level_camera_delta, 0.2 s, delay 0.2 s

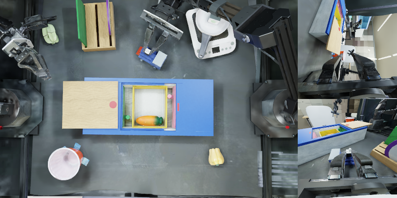R 4 783 213, -49 19 -85, -87 0 50, 16. L -289 666 107, 71 20 -68, 14 -98 -15, 30. Camera 848, 1 100 6, 100 -1 0

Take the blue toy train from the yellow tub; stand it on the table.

R502503501500500499513 L500500500500500500499
